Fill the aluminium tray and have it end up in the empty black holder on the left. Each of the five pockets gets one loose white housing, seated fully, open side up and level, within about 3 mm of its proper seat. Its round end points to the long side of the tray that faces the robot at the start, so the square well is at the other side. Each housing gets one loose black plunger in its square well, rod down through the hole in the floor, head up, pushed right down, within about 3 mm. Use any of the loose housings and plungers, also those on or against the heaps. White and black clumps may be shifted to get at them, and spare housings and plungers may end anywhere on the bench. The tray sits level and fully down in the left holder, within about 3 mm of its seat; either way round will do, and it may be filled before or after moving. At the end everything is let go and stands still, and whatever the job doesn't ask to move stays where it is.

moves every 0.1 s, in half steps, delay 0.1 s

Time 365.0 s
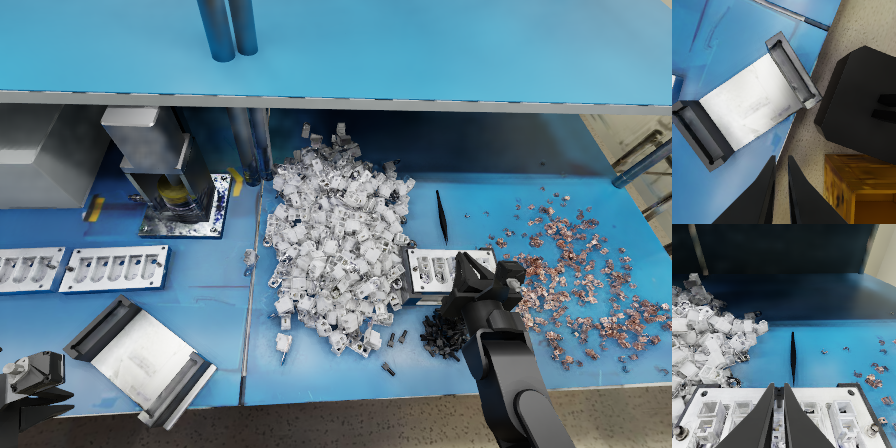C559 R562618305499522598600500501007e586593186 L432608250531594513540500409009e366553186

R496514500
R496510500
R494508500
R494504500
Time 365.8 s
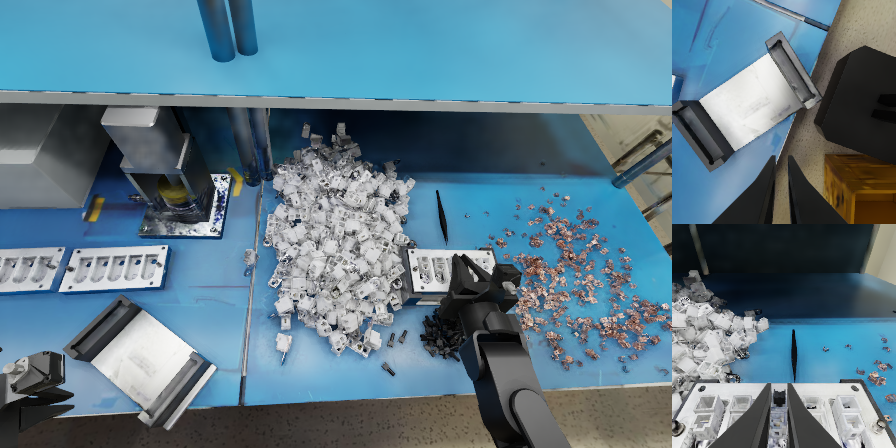C559 R562620305499521598600500501021e585593187 L432608250531594513540500409009e366553186

hold
R496498502
hold
hold
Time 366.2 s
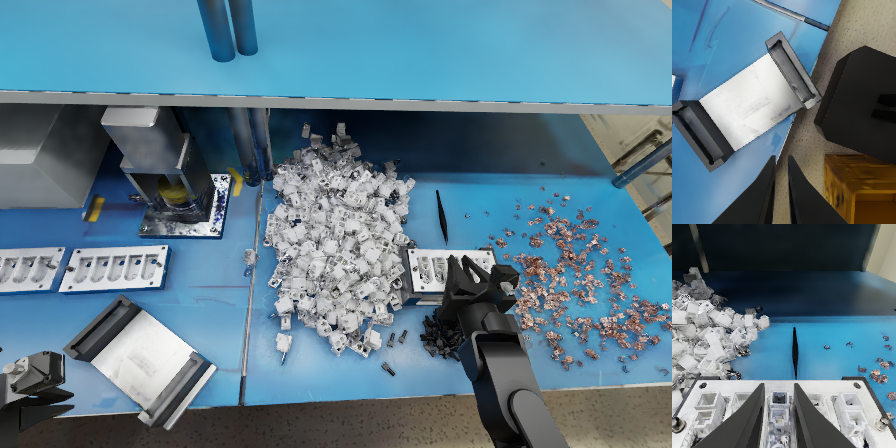C559 R561620305499522598600500501021e585593187 L432608250531594513540500409009e366553186

hold
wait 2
R504494502496500500500
R506492504490500501500
R506486506480500501500
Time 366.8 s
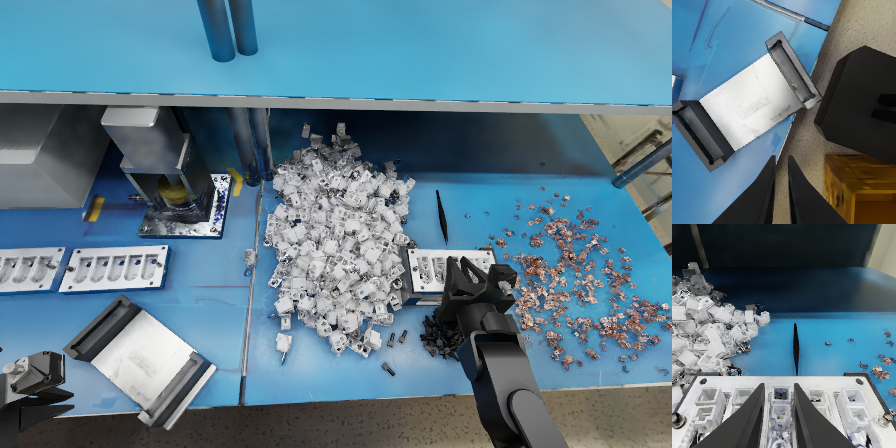C559 R561622305499526596600500501021e585593187 L432608250531594513540500409009e366553186

R503482508470500500500
R501478508470498500500
R503472508470496500500
R507474509470498498500
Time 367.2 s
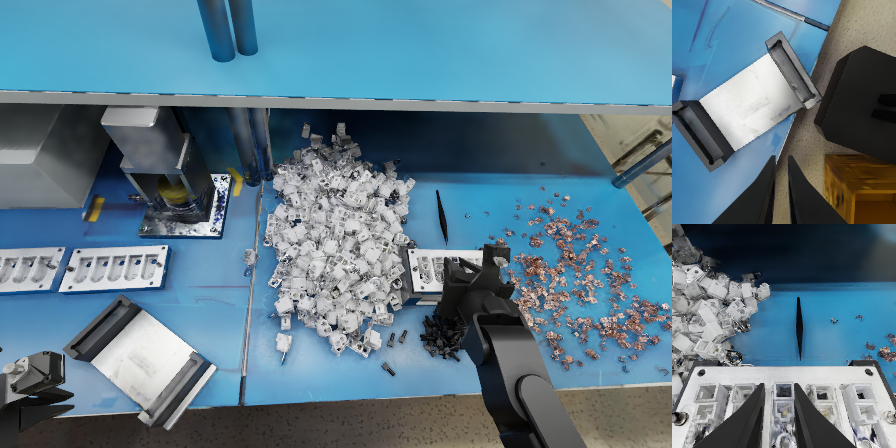C559 R560624305498552585600501502021e586589192 L432608250531594513540500409009e366553186

R511474511472500498500
R509482511472500500500
R511490511474500498500
R511496509480500499500
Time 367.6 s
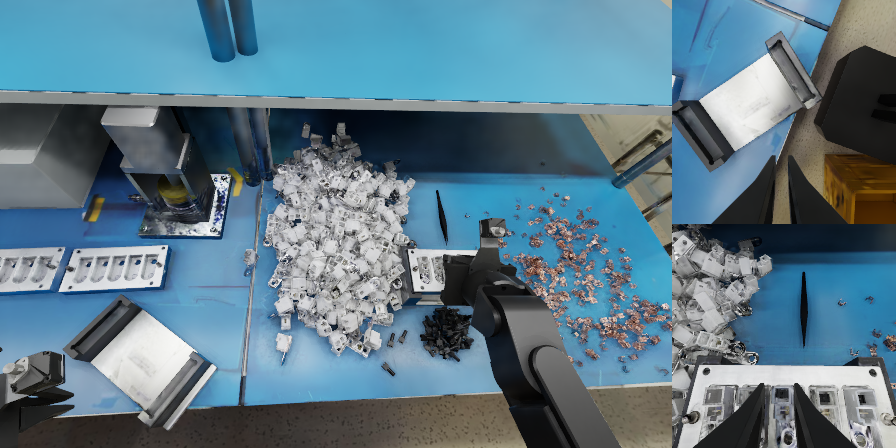C559 R560623306498570572600500503022e586584198 L432608250531594513540500409009e366553186

R512498507488502499500
R512498503494502500500
R510496503
R508492503500502502488
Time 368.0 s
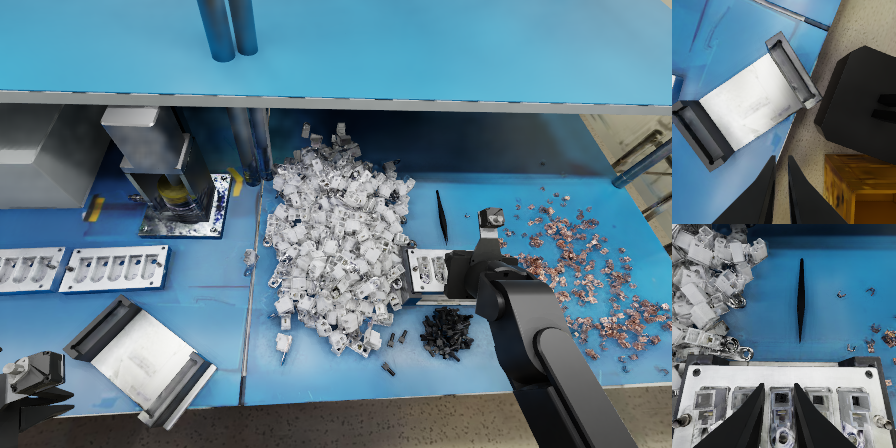C559 R561623306499574567600500502022e586581200 L432608250531594513540500409009e366553186

R508490505502502502488
R506490504502500500495
R506490502
R502492502
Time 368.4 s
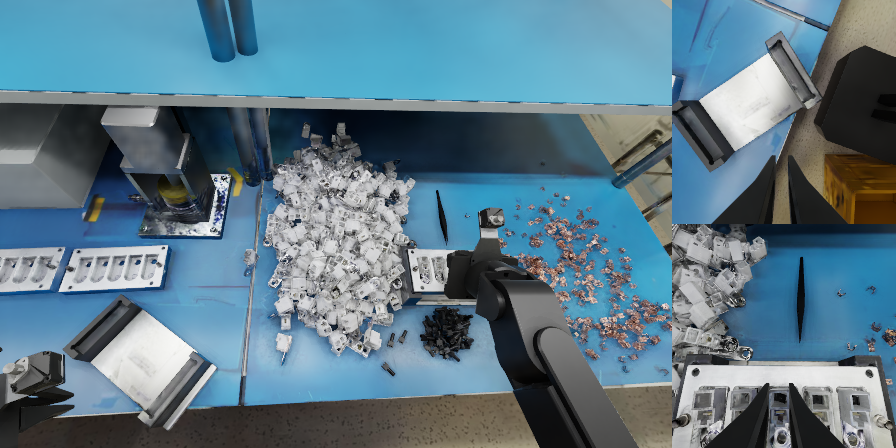C559 R561623306498574567600500502014e586581200 L432608250531594513540500409009e366553186

R500492504
R502490502500500500506
R504490502
R504492500
R504496496
R506496494498500500500
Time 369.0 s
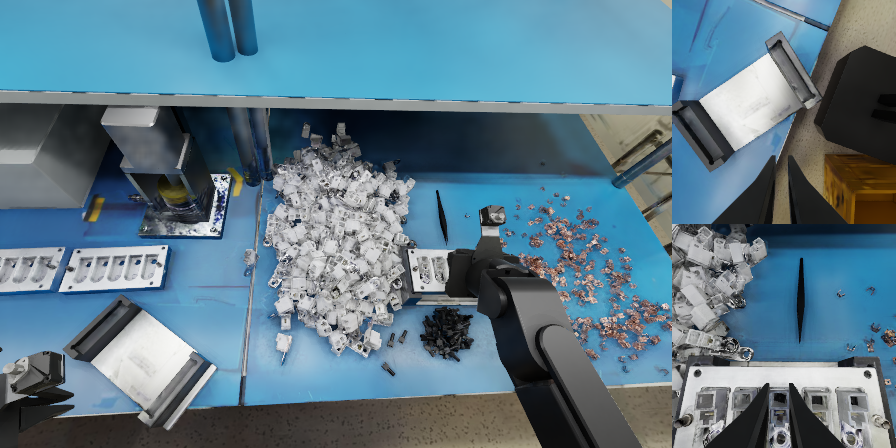C559 R561623306498575566600500502014e586581201 L432608250531594513540500409009e366553186

R506496494
R506494496498500500500
R502494496
R502494496
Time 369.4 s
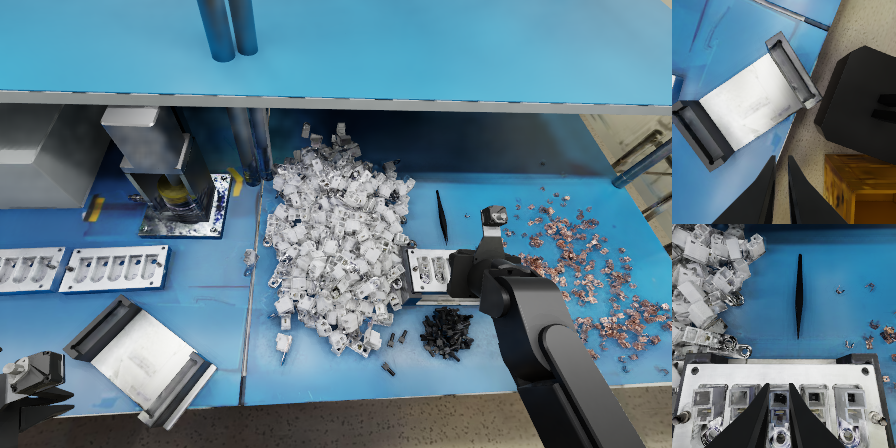C559 R562623306498576565600501502014e586581201 L432608250531594513540500409009e366553186

R502496494
R502496494
R502502494
R502504496498500498514
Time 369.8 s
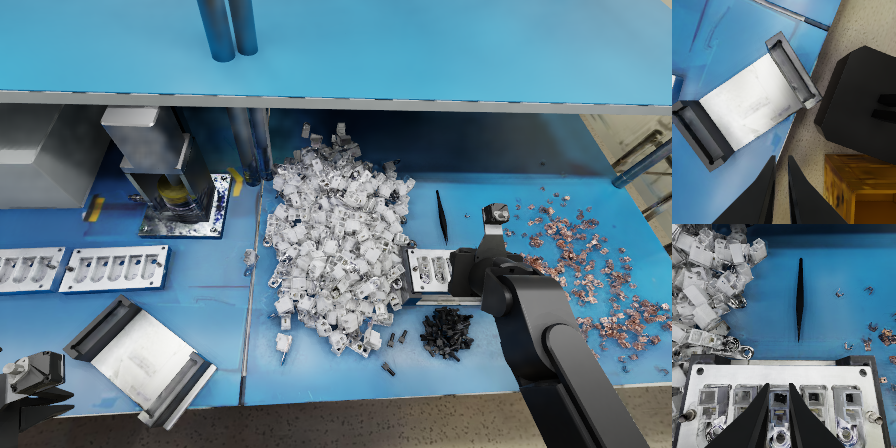C559 R561622306498576565600501502014e587580201 L432608250531594513540500409009e366553186

R502502496498500498509
R502502496
hold
R502504498
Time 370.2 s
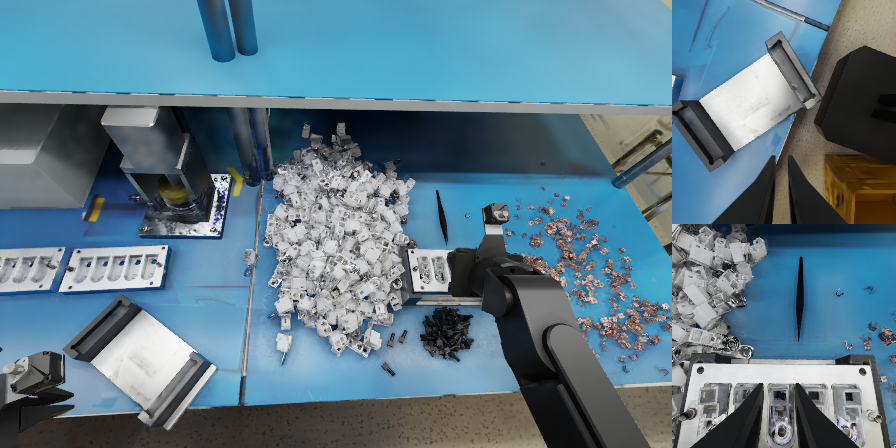C559 R562621306498576565600501502023e587580201 L432608250531594513540500409009e366553186

R500504498
R500500498
R500496498
R500486496
R501478492
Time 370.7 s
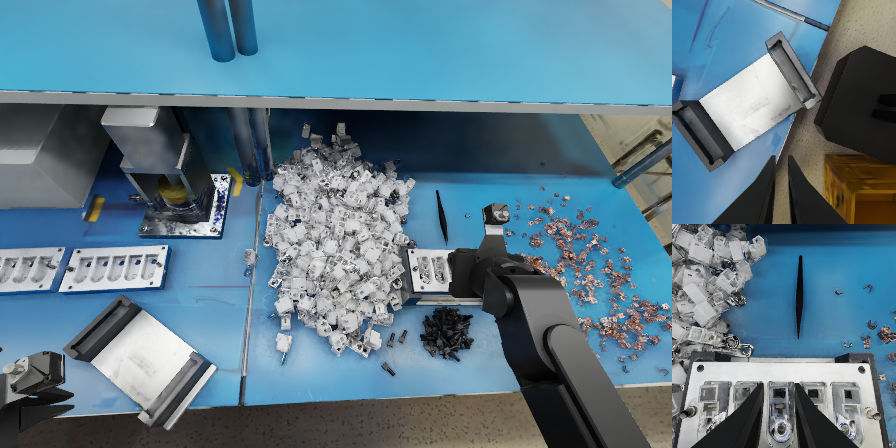C559 R562621305498576564600501502023e587580200 L432608250531594513540500409009e366553186

R502476476
R501480460
R501486448
R499482452
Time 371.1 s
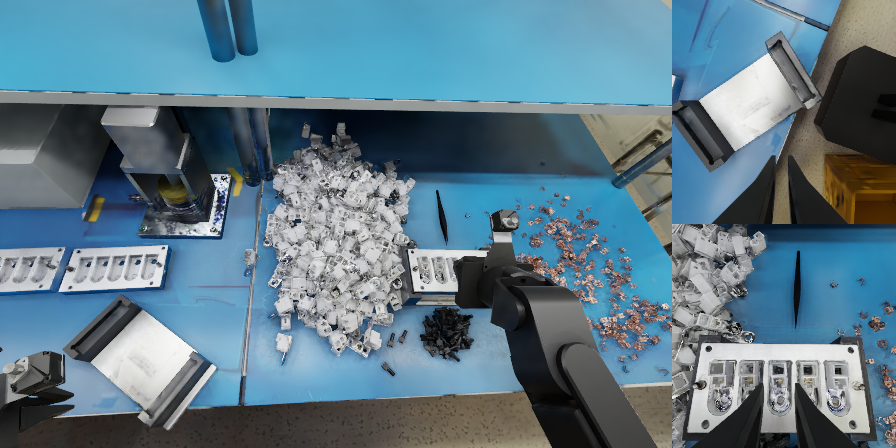C559 R562619297499577563600499502023e591581196 L432608250531594513540500409009e366553186

R500478466e514518465
R500480474e508516470
R500484476
R500488476
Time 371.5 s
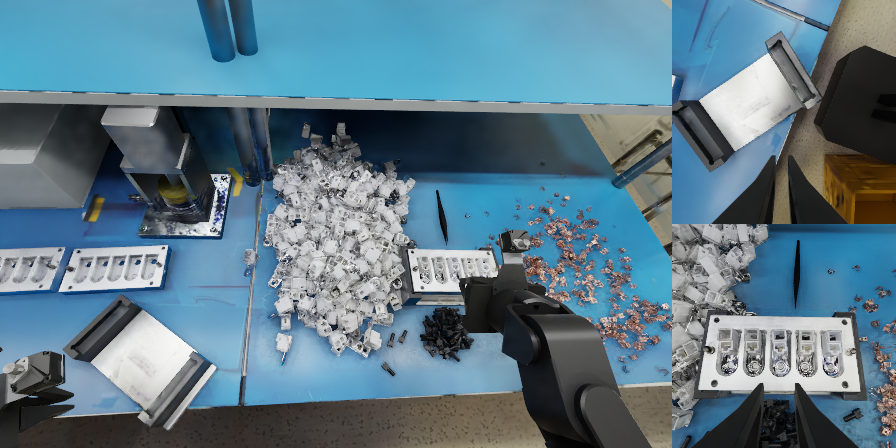C559 R561617290498577564600500503023e594584190 L432608250531594513540500409009e366553186

R507486482
R509488489
R507490492
R507492490
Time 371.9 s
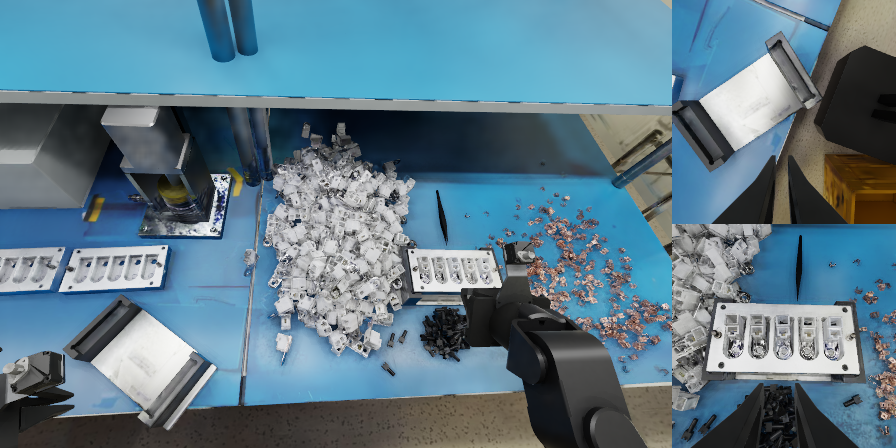C559 R561616287498577564600500503023e596584187 L432608250531594513540500409009e366553186

R507490488
R507490486
R506492494
R506492500
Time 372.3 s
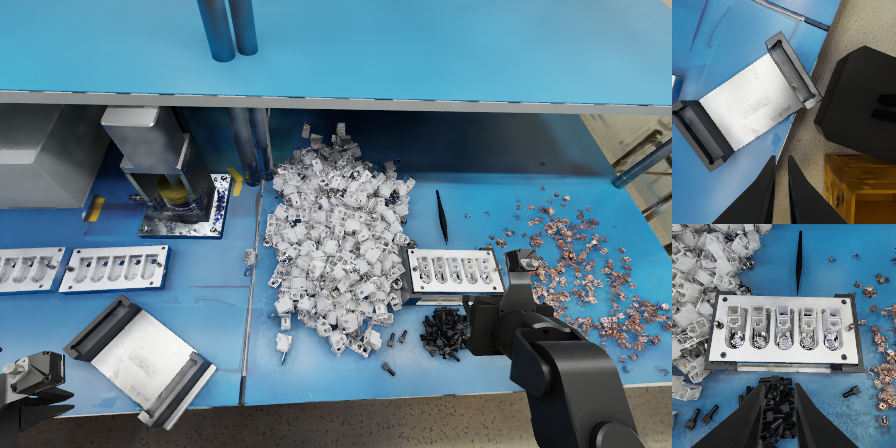C559 R561616285498577564600500504023e597585185 L432608250531594513540500409009e366553186

R508492503
R508492503
R508492503
R508494503
R504496502
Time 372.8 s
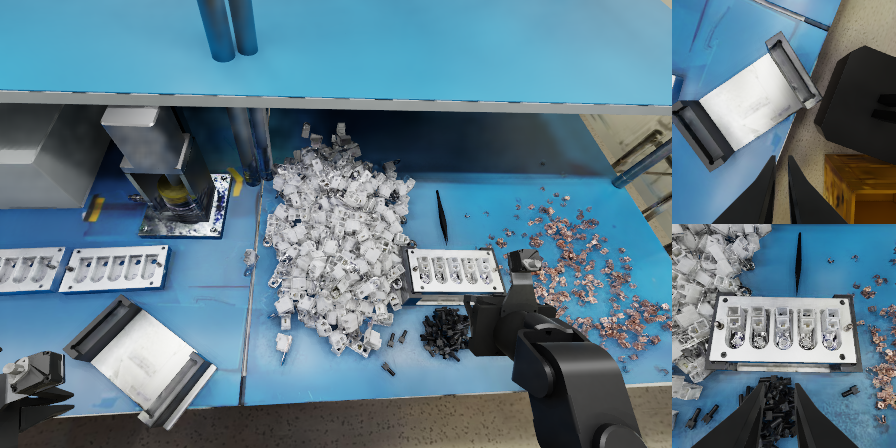C559 R562615285498576564600500503023e597585185 L432608250531594513540500409009e366553186

hold
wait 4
R494498496496500500500
R487496491494498498500
R469496486488494495500
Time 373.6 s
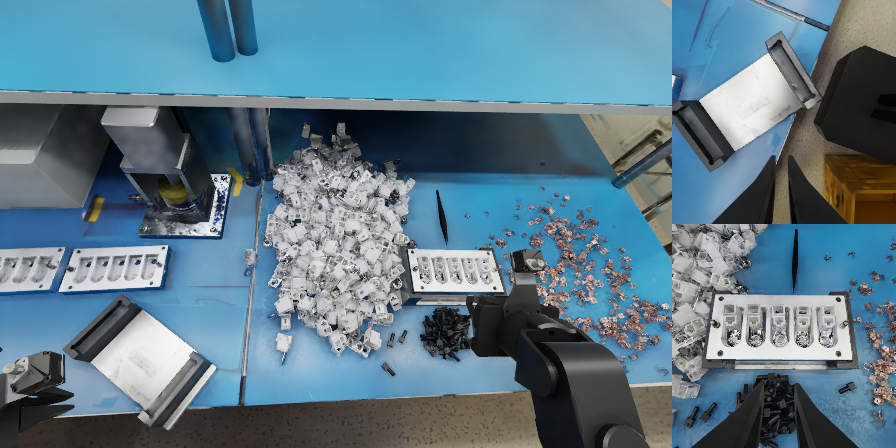C559 R562615284499578563600500502023e597585185 L432608250531594513540500409009e366553186

R453500479482494493500
R439506480480490493500
R431512481480488495500
R425522479478488495500
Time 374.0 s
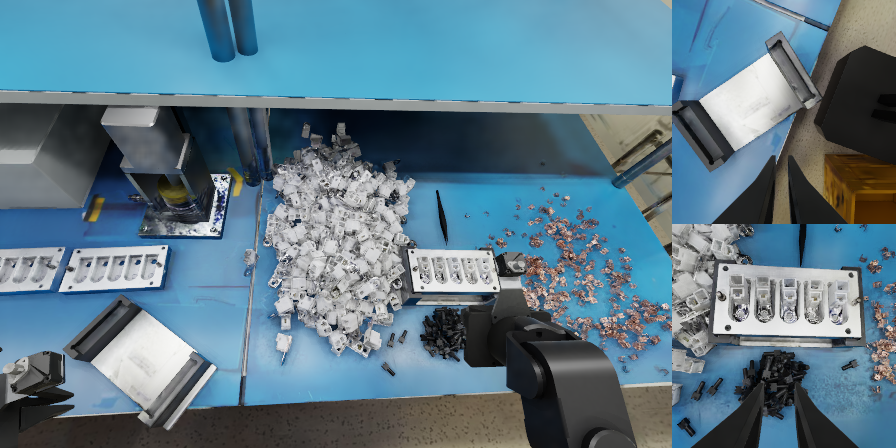C559 R558617278503587550600494504023e595584189 L432608250531594513540500409009e366553186

R425528477476488494500
R431528481478490495500
R437532482476490494500e473486544
R443540482474490492500e473480546
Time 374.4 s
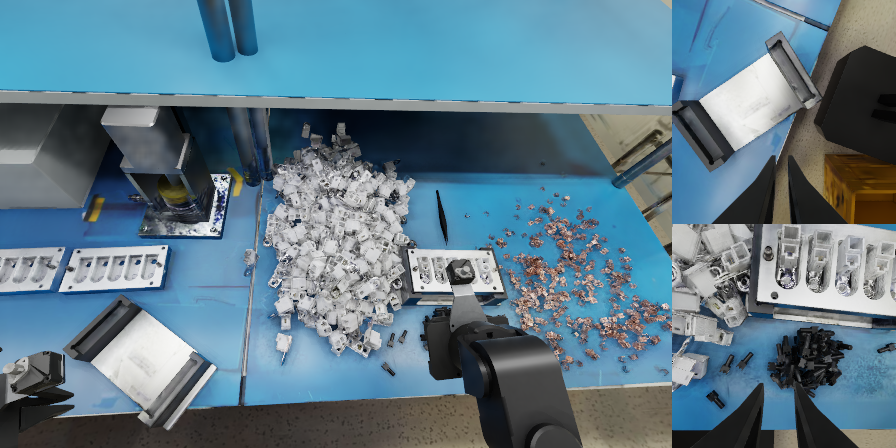C559 R546622272504594535599491512023e591584194 L432608250531594513540500409009e366553186

R451542481474490492500
R467530490484496497500
R465530490484496497500
R467530490482494497500e481476537
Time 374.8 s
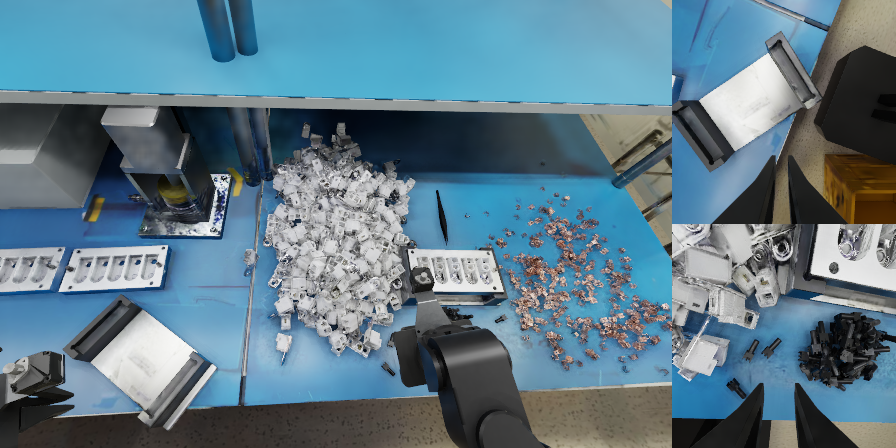C559 R541627269507597524598489517023e587582199 L432608250531594513540500409009e366553186

R464528494484494497500e483468543
R482518499491494491500
R490518497490498495500
R488518495492498497500
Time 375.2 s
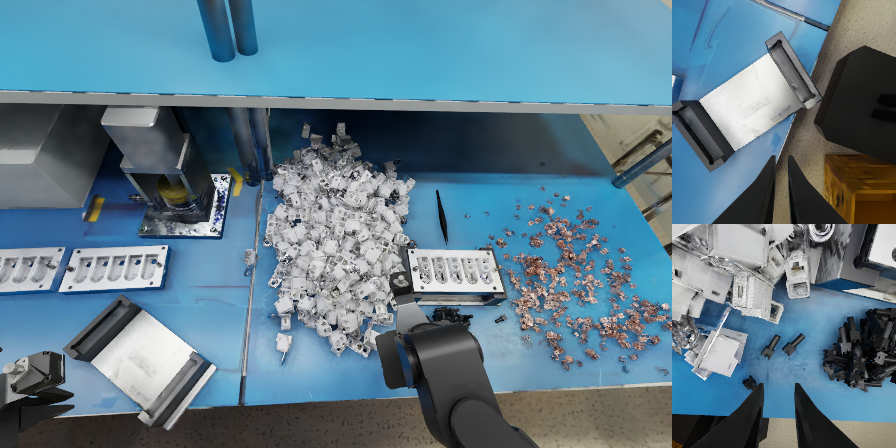C559 R537630267508598517597489520023e586578204 L432608250531594513540500409009e366553186

R484512499492474495500e502460528
R486508501492448493500e512442535
R513498511497424482500
R529500510493414482500
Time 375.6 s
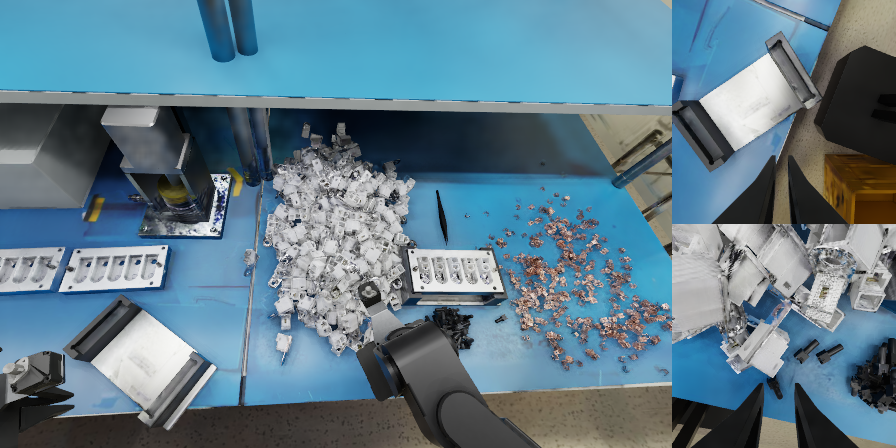C559 R531632266506599515582487556023e586571209 L432608250531594513540500409009e366553186

R522506505489410481500
R519504509491410481500
R523502512493410482500
R527502514493412480500
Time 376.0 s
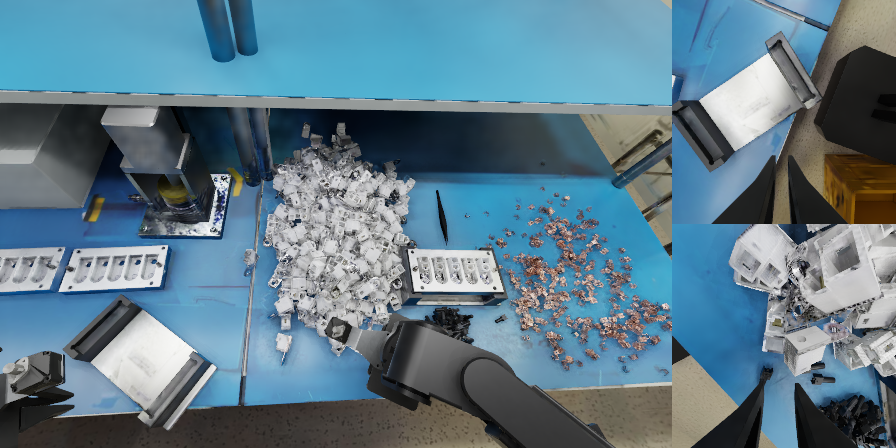C559 R531632265505599514529485595023e588561213 L432608250531594513540500409009e366553186

R525502514493412480500
R515502515493410482500
R497500512491408483500
R487496509491406485500
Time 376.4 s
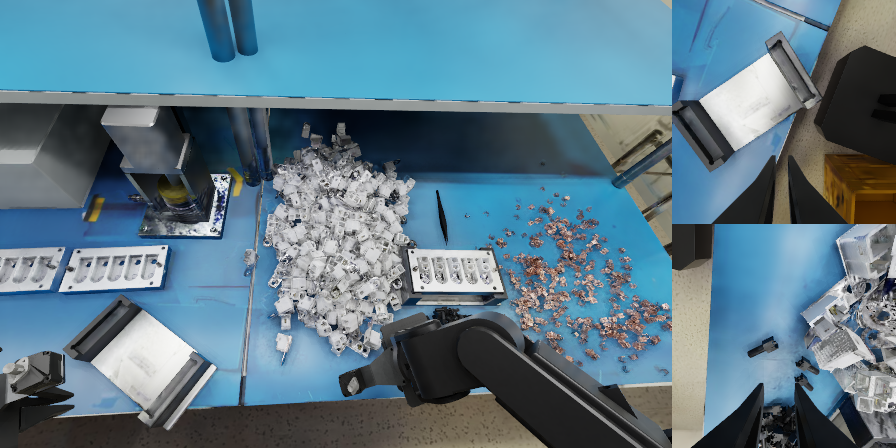C559 R536633267508599515450491586023e583549220 L432608250531594513540500409009e366553186

R488494505491422487500
R486492495493434489500
R482500495497460492500
R488504493498488496500
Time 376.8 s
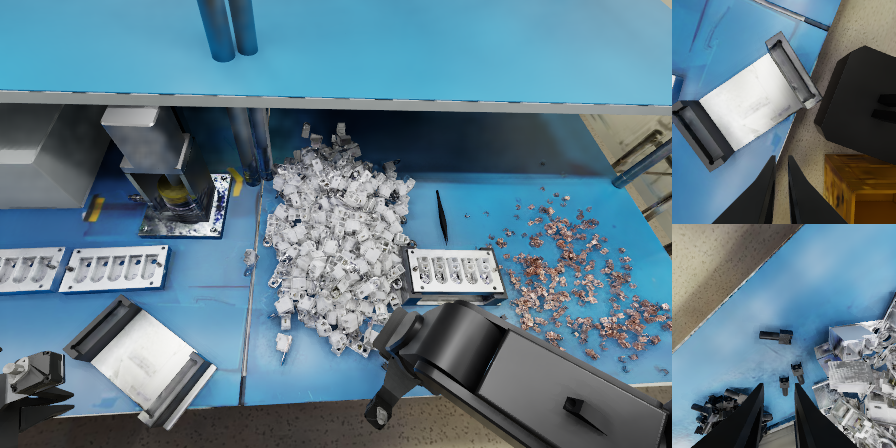C559 R536632268508599515418498557023e577541225 L432608250531594513540500409009e366553186

R490510499
R498514502
R502518502
R502518504
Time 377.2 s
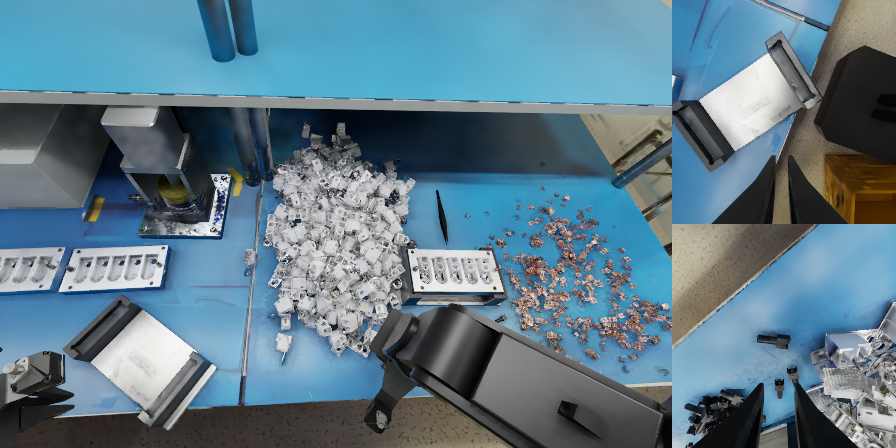C559 R535633269506599515417497556023e576540226 L432608250531594513540500409009e366553186

R502518504
R502514502
R502510502
R502508502
